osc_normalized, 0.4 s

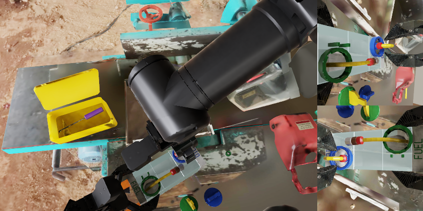R 328 -128 103, 0 -18 -98, 100 4 0, 30. L 307 -24 32, 3 -87 -50, -100 -3 0, 86. Camera 173 34 757, 42 -23 -88, -48 -88 0

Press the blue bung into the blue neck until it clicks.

[-0.115, -0.030, 0.390, 0.117, 0.022, -0.010, 0.27, 0.000, 0.000, 0.000, 0.000, 0.000, 0.000, 0.04]
